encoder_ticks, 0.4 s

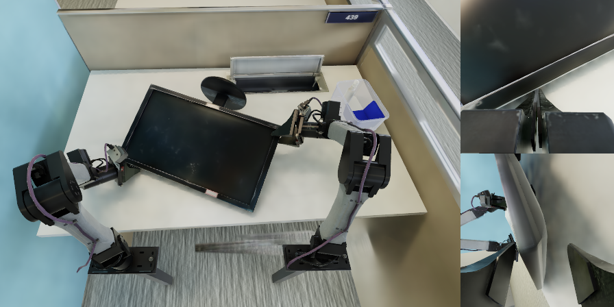R joints -9 114 72 -17 -66 17, 409 -213 109, 35 87 -34, 15 -41 -90, 68. L joints 29 101 38 -4 66 64, 320 322 19, 57 -73 -38, -78 -63 4, 0. Camera -134 -8 870, 52 -3 -85, -2 -100 2
1951,3343,2865,1860,1293,2236,68,2375,3203,2480,2002,2796,2772,0

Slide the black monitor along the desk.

1973,3341,2857,1973,1310,2315,68,2362,3209,2507,2062,2811,2776,0
